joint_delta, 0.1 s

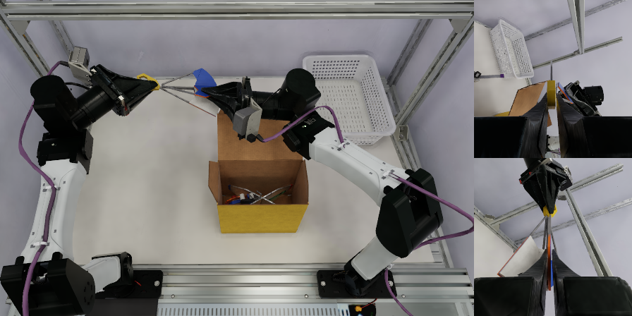R joints 36 93 75 30 -54 -58, 319 72 414, -1 99 14, 37 -12 92, 3. L joints 7 66 64 4 49 -71, 340 195 418, 75 -66 2, -25 -26 93, 8. Camera -167 1 954, 51 1 -86, 0 -100 -1

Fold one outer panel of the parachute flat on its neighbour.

R504499470540501472497 L503494481527512492492
